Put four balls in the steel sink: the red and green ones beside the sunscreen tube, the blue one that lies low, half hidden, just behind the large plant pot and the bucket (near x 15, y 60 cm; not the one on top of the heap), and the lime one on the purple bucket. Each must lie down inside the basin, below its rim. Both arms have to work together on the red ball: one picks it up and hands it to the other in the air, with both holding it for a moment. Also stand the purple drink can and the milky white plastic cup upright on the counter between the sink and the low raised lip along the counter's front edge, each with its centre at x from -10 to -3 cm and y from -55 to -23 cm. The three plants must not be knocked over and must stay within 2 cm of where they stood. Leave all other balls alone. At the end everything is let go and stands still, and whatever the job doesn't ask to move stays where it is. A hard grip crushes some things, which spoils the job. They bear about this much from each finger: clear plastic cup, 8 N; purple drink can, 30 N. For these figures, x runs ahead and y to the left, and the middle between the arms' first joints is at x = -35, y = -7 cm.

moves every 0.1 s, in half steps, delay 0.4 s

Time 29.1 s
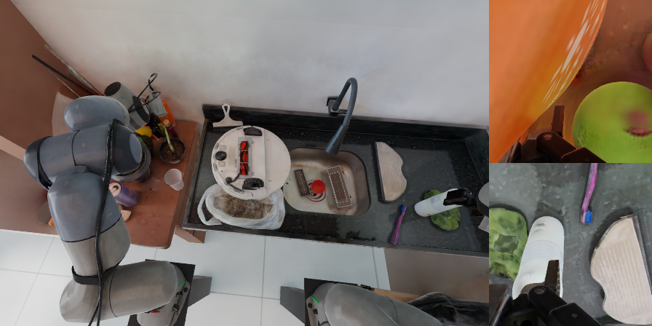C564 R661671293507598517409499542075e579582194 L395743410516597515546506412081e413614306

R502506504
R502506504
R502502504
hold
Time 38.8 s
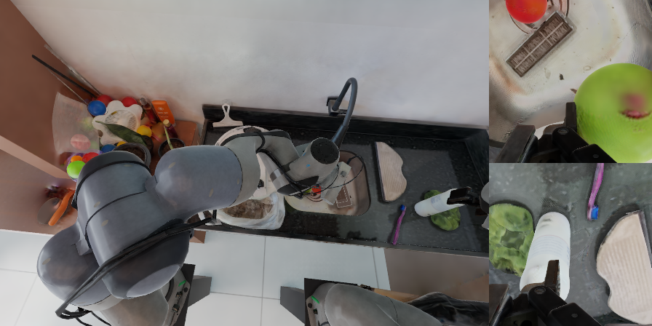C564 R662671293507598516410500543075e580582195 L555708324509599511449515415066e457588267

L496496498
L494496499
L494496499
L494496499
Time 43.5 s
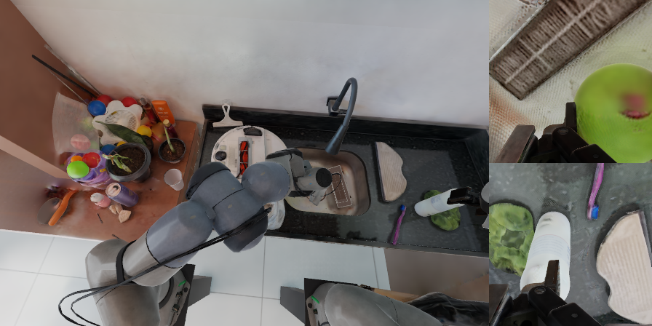C564 R662671293508598516410500543075e580582195 L559771348488595529447519417066e489633284

L496496496
L495496494
L495496494
L495496494
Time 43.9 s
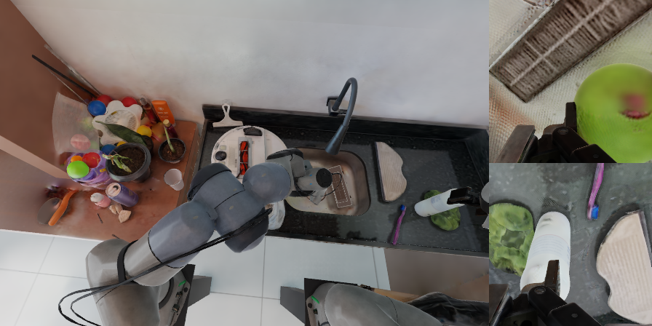C564 R662671293508598516410500543075e580582195 L559771349488595530447519417066e490634284

L495496494
L495496494
L495496494498500500514
L495496494498500500509
L497482490498500500509
L499468486
L502438476496500498500
L505414465
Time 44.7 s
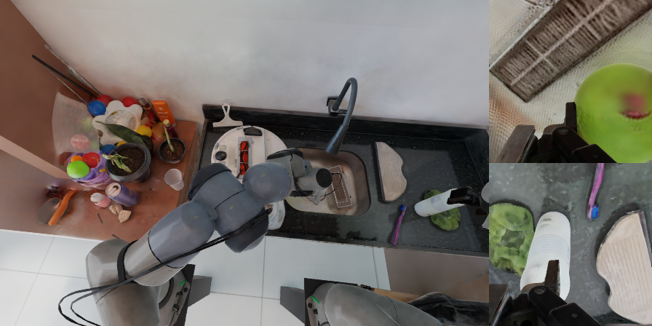C564 R662671293508598516410500543075e580582195 L559771349488595530447519417075e490633284

L500388438487502489500
L496370414480502484500
L484352395474502476500
L475340386471504473500
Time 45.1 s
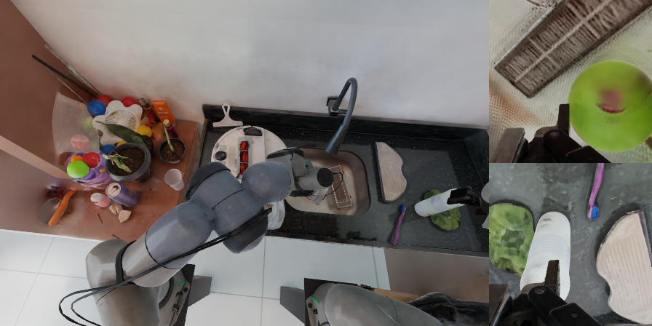C564 R662671293508598516410500543075e580582195 L560766348490595529447520417075e488628283

L452332400473504474500
L433326414478502478500
L414326440486502485500
L402328461491500491500
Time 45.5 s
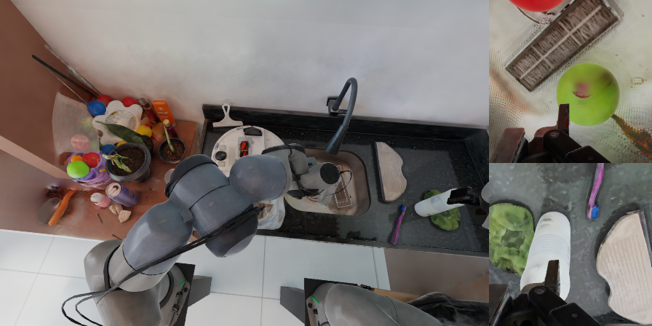C564 R662671293508598516410500543075e580582195 L562746336500598521448518416075e479612279

L383340473496500496500
L369350479
L354370482
L340388486
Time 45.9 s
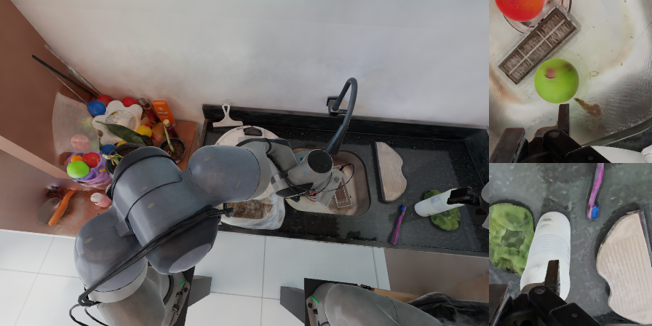C564 R662671293508598516410500543075e580582195 L553720326509599513449516416075e461592270

L328412487
L322428491
L319438494497500494500
L321440494497500494500
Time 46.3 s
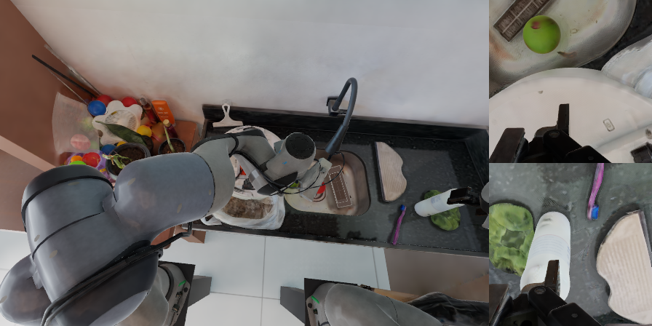C564 R662671293508598516410500543075e580582195 L532700325508599513448515416075e444581254

L323442495497502492500
L327440495497506492500
L331442497497512492500
L333442498497516494500
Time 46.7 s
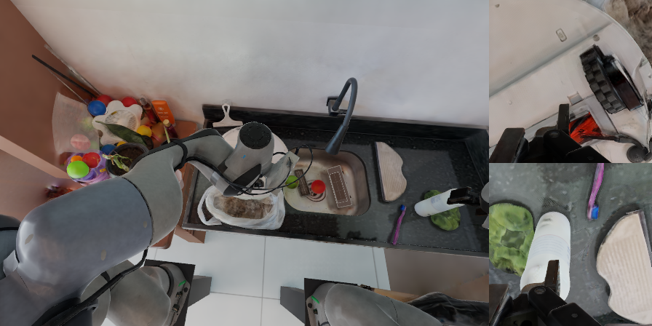C564 R662671293508598516410500543075e580582195 L503692326506599512448514415075e429577236

L333446502498524496500
L328450507500532500500
L324454513500540504500
L323458515499546506500
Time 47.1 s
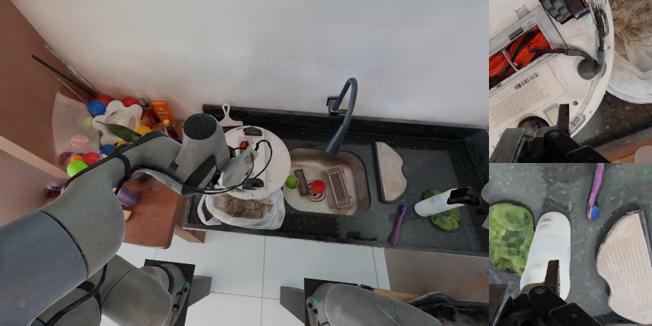C564 R662671293508598516410500543075e580582195 L474686326505599510445511417075e418579221

L327462519499554506500
L329466523499558508500
L334466526497562510500
L336466530497562512500
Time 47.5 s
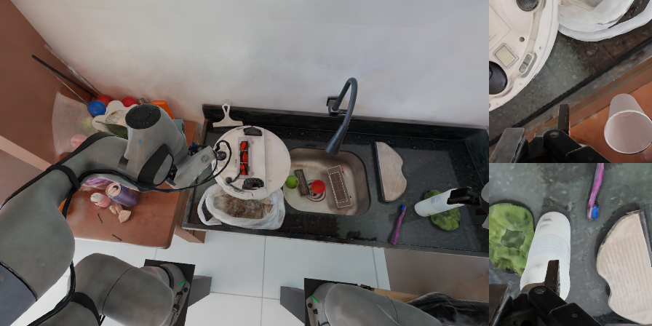C564 R662671293508598516410500543075e580582195 L446682326503600508431508428075e412583211

L338464532497562512500
L339466534497562514500
L335470536495562515500
L331474537496562517500
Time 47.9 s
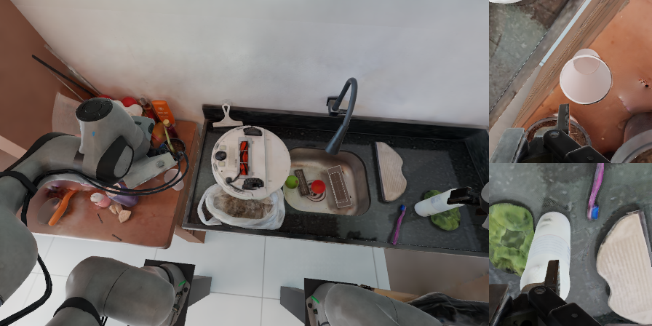C564 R662671293508598516410500543075e580582195 L419680327499600506412502453075e409585208

L319480542494560517500
L307486545494558517500
L298494550493548515500
L293502557495538515500
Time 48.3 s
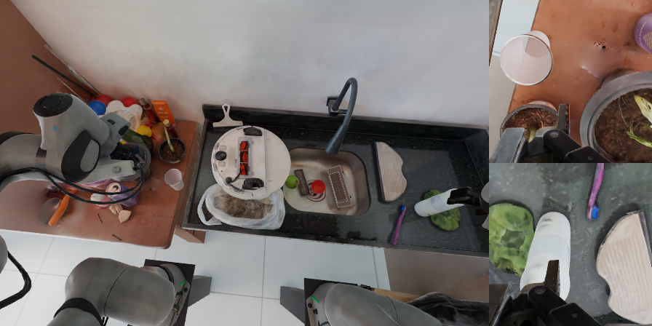C564 R662671293508598516410500543075e580582195 L396678329494600507401495484075e407585208

L299510558495524513500
L309516561495514513500
L337514560495508511500
L361510562495504509500
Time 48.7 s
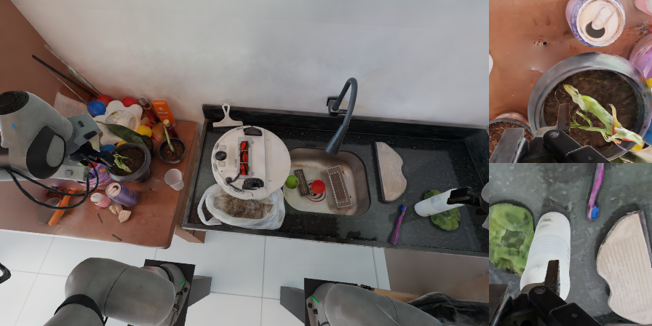C564 R662671293508598516410500543075e580582195 L370678331491599508401491511075e404584214

L391500557497500508500
L413492551497500508500
L438484544499500508500
L458480538501500506500
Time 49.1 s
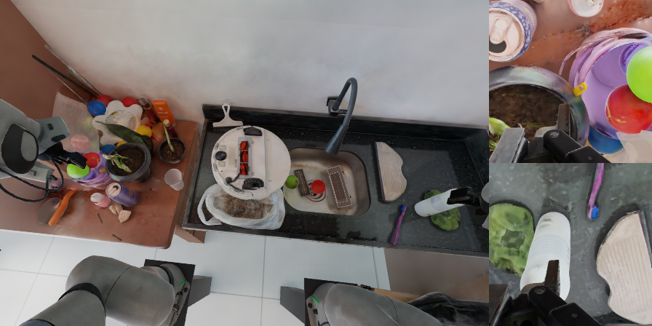C564 R662671293508598516410500543075e580582195 L347683334490599508402489517075e404581226

L469476535
L473476533
L475476531
L475476531
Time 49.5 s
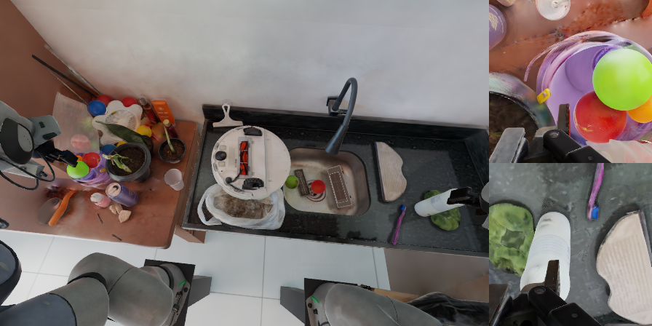C564 R662671293508598516410500543075e580582195 L339685336488599505402487518075e405579236

L476478526
L484486520
L491494511
hold
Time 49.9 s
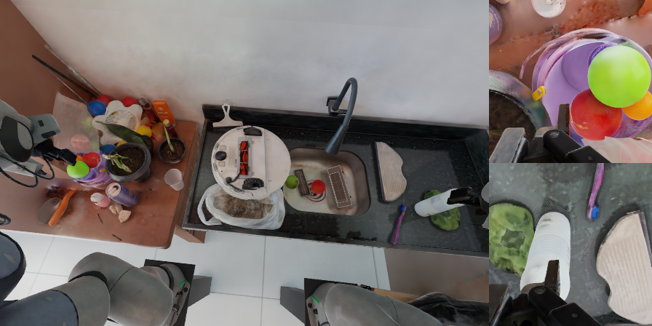C564 R662671293508598516410500543075e580582195 L338684338488599507402487517075e406579239

L500504498
L502502496
L502500496
L504500496
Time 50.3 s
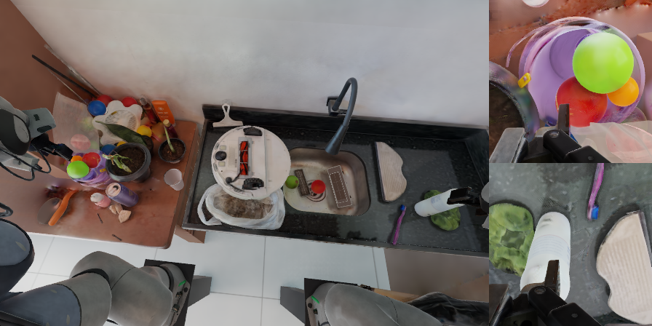C564 R662671293508598516410500543075e580582195 L336682341486599507403485517075e407579242

L504498498
L506498499
L506498499
L506498499
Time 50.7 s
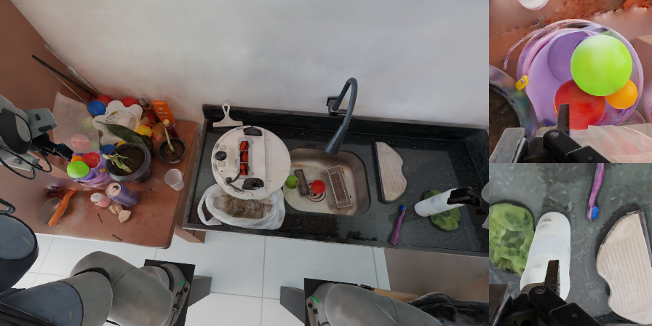C564 R662671293508598516410500543075e580582195 L335683341486599506403485517075e407579243

L506498499
L504512500502500498510
L502524500502500498510
L498550500502500500510
L492576499
L486594499
L478604498493500507500
L470598499489498511500
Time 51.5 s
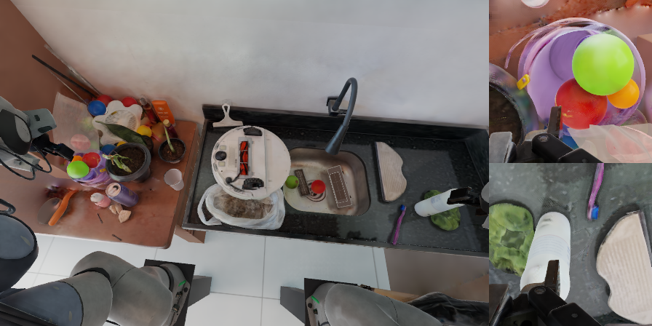C564 R662671293508598516410500543075e580582195 L336684341488599508402486517085e408579244

L464592498485498516500
L461588496485498516500
L465586493487498511500
L469576493489498509500
